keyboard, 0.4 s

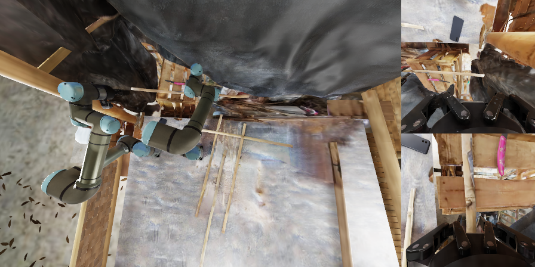R -57 932 510, -4 100 5, 10 -5 99, 50. L -540 683 387, 3 88 48, -100 0 5, 88. Camera 1103, -3 99 15, 100 3 0

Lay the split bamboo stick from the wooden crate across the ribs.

R> f3 w1 x40
